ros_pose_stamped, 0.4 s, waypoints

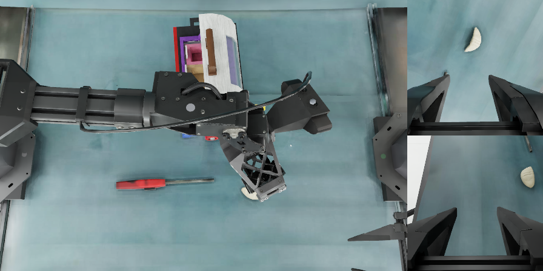R -195 -270 133, 1 88 -47, 100 -1 0, 44. L -44 -83 180, -12 -24 -96, -88 -43 21, 43. Camera -155 2 783, 26 0 -97, 1 -100 0
right_pose: {position: {x: -0.1946, y: -0.2696, z: 0.1332}, orientation: {x: -0.607, y: -0.604, z: -0.368, w: 0.362}}
right_gripper: {position: 0.0441}
left_pose: {position: {x: -0.0441, y: -0.0835, z: 0.1797}, orientation: {x: 0.844, y: -0.518, z: 0.014, w: 0.134}}
left_gripper: {position: 0.0433}

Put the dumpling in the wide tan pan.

right_pose: {position: {x: -0.2015, y: -0.2685, z: 0.1383}, orientation: {x: -0.609, y: -0.604, z: -0.361, w: 0.367}}
right_gripper: {position: 0.0449}
left_pose: {position: {x: -0.0621, y: -0.0904, z: 0.1287}, orientation: {x: 0.789, y: -0.601, z: 0.050, w: 0.113}}
left_gripper: {position: 0.0445}
